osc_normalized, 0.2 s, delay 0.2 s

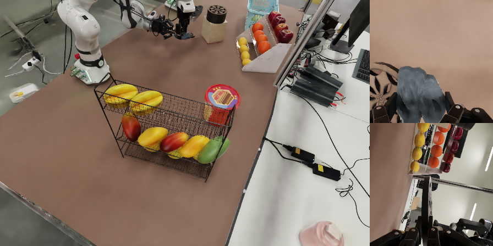R 267 -54 150, 100 6 2, -3 28 96, 10. L 345 -122 190, 0 1 -100, 6 -100 -1, 75. Camera 855 -1143 871, -23 54 -81, 88 47 6

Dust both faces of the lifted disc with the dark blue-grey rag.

[-0.001, 0.002, 0.000, 0.120, 0.014, 0.001, 1.00, -0.001, 0.001, -0.024, 0.000, 0.000, 0.000, 0.19]
